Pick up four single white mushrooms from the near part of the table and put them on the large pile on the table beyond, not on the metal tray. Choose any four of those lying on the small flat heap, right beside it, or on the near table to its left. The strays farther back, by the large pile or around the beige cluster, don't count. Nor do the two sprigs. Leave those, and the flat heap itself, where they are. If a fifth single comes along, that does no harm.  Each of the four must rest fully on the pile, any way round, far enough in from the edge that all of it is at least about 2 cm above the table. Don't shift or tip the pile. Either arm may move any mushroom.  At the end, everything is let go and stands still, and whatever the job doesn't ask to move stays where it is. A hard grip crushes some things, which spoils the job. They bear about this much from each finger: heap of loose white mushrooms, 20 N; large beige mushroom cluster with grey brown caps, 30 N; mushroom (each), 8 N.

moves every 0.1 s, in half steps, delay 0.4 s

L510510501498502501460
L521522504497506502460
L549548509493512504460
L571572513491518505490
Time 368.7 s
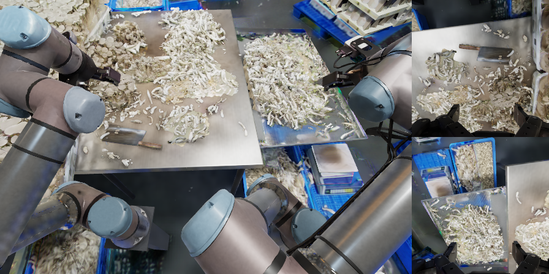C560 R598629366504588547400500509088 L414632377502590545400498508088

L602602518485526506460
L625624522482532508475
L640642525478538510484
L652652525476542511484
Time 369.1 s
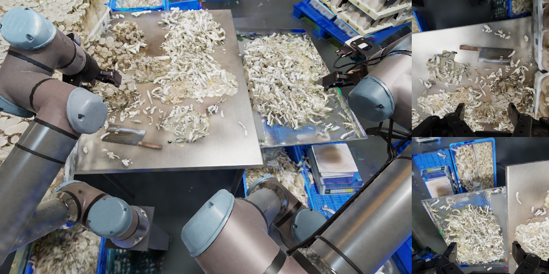C560 R598629366504588547400500509088 L417635377503590543401498511065

L657658527475548512500
L659660526473550513500
L659660526471552514500
L659660526469554515500
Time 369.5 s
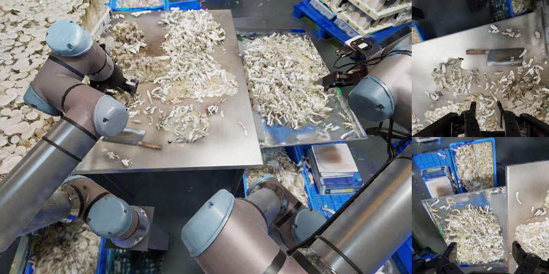C560 R598629366504588547400500509088 L430649380505593536403496523034

L659662526471554514500
L659664526471552514500
L654666526473550513500
L652670525475546512500
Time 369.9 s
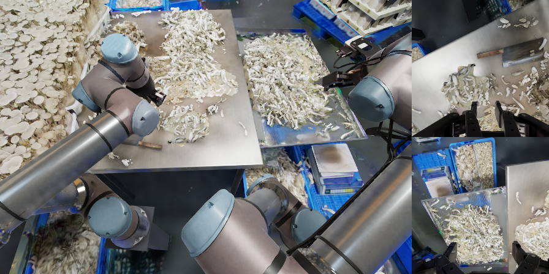C560 R598629366504588547400500509088 L449668383506597524410495543032

L636668522478540510500
L621664519480536509500
L598646516485528506500
L580630512489520504500
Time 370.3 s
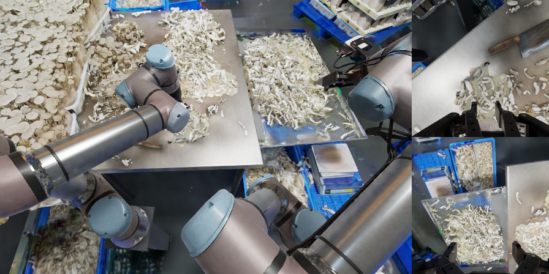C560 R598629366504588547400500509088 L468687387504599511422496562032

L560600510492512502500
L543576508497508502500
L528550505
L515530503
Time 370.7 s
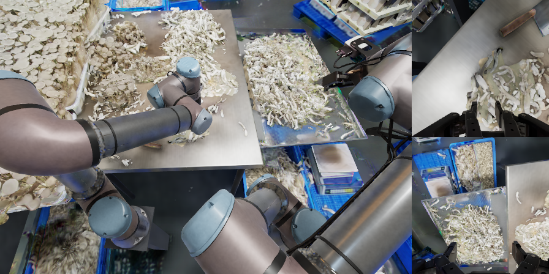C560 R598629366504588547400500509088 L483707389501600502432499573032

L510516501
L505508502
L503504501
hold
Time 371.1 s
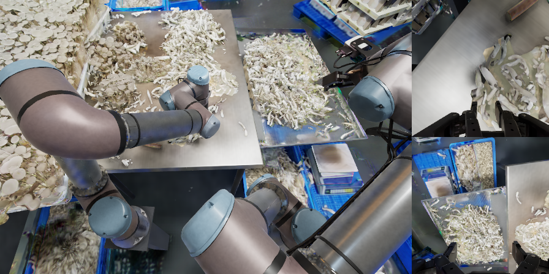C560 R598629366504588547400500509088 L489717390500600500435500576032

hold
hold
hold
L501512502500502500489
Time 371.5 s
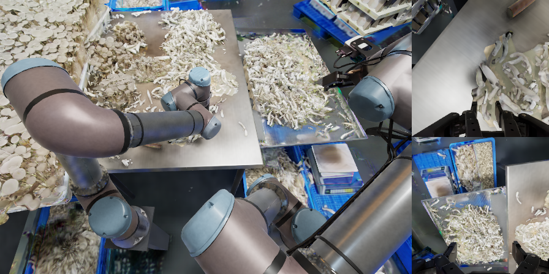C560 R598629366504588547400500509088 L490718390500600500435500576032

L503526501500506500489
L504542503500510500489
L503556501500516500490
L503556501500516500500
L501554502500516500500
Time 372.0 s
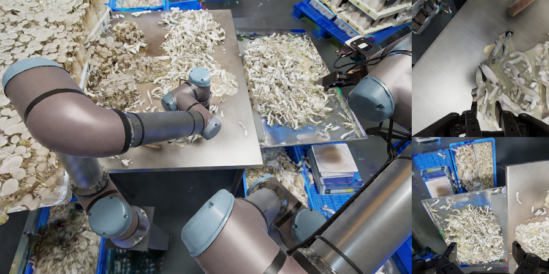C560 R598629366504588547400500509088 L490719390500600500436500577032

L500542500500512500500
L500532500500508500500
L500520500
L500512500
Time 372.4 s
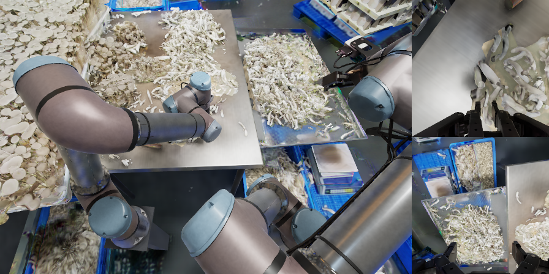C560 R598629366504588547400500509088 L490725391500600500440500580021

L500506500
hold
hold
hold
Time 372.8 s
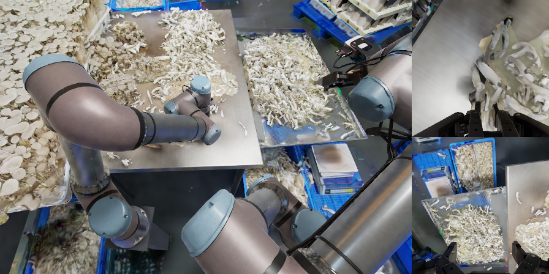C560 R598629366504588547400500509088 L491729391500600500443500582021

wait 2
L499500498500500500488
L499500498500500500488
L499498498500500500488
L500498500
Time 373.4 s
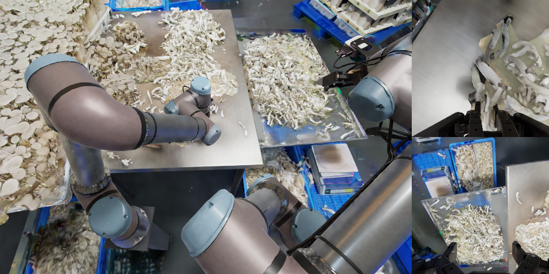C560 R598629366504588547400500509088 L491729391500600500444500583021

hold
hold
hold
hold
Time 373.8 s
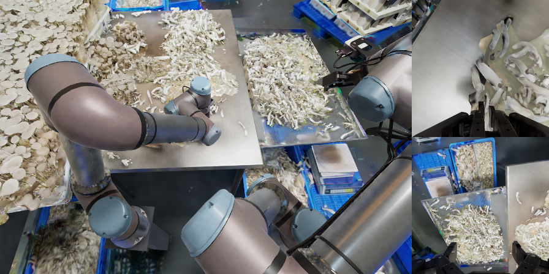C560 R598629366504588547400500509088 L490730390500600500444500583010

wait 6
L500496500
L500490500
L500474500
L498460501
L499444510
L498434517
L496436525
L495442532
L496460525
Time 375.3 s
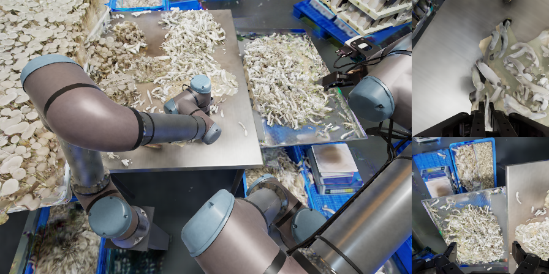C560 R598629366504588547400500509088 L491727391500600500444500583010

L496474518
L499486510
L498492505
L499496503
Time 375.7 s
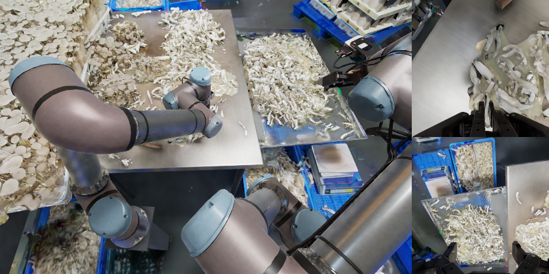C560 R598629366504588547400500509088 L490719393500600500444500583010

hold
hold
hold
hold
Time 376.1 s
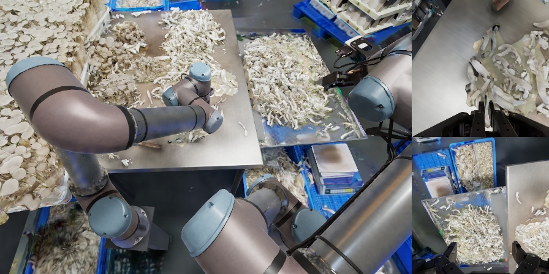C560 R598629366504588547400500509088 L490717395500600500444500583010

L497498520500492500500
L497492540500486500500
L494488584500466500500
L490486618498452501500
L488486658498432501500
L485488685500416500500
L482492705500402500500
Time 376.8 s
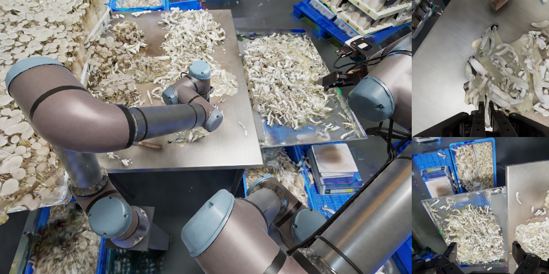C560 R598629366504588547400500509088 L490716397500600500442500581010

L480494718500394500500
L478500723500390500500
L479504725499388498500
L479514725499396498500
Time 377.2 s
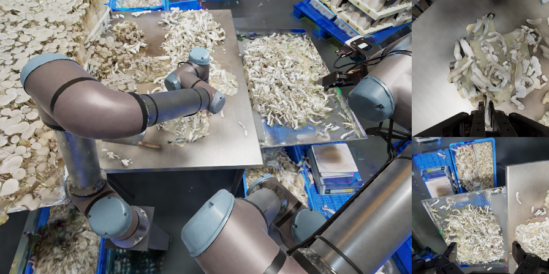C560 R598629366504588547400500509088 L489714414500600500423500564010

L479522725499402498500
L480538706498418501500
L481550687498432501500
L485562648498454501500
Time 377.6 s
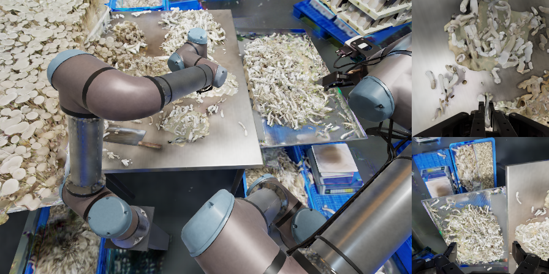C560 R598629366504588547400500509088 L487713441500600500403500524010

L487568615500470500500
L490560577500484500500
L493550550500492500500
L497536527
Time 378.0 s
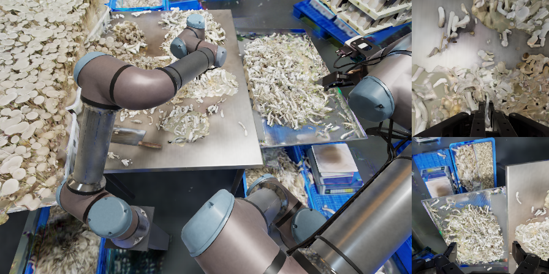C560 R598629366504588547400500509088 L485716467500600500401500488010

L499524514
L498516505
L499510503
L500508500
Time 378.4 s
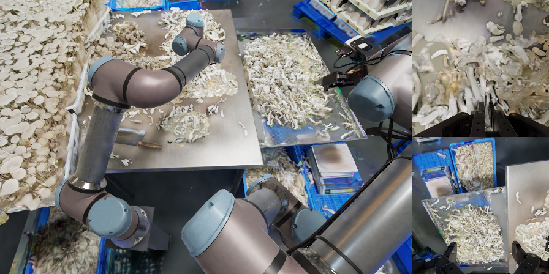C560 R598629366504588547400500509088 L484723478500600500402500479010

L500506500
L500504500
hold
hold
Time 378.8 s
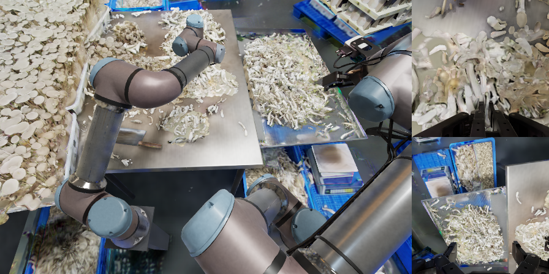C560 R598629366504588547400500509088 L483725479500600500402500478010

hold
hold
hold
L500500500500500500528
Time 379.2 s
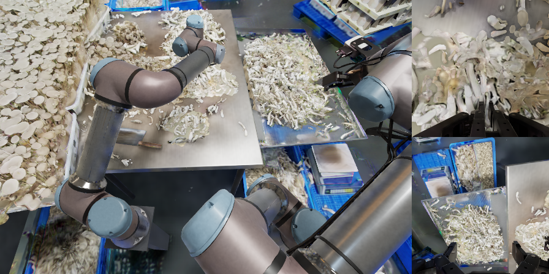C560 R598629366504588547400500509088 L483726479500600500402500478010

L500500500500500500528
L500500500500500500528
L500500500500500500528
L500500500500500500513
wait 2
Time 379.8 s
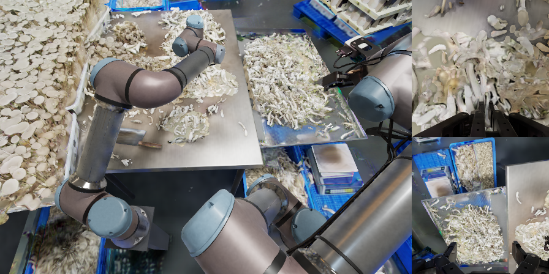C560 R598629366504588547400500509088 L483726479500600500402500478017

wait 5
L500486496
L500474491
L494454460
L489434431
L478432379500506500500
L473436338500512500500
L467450306500524500500
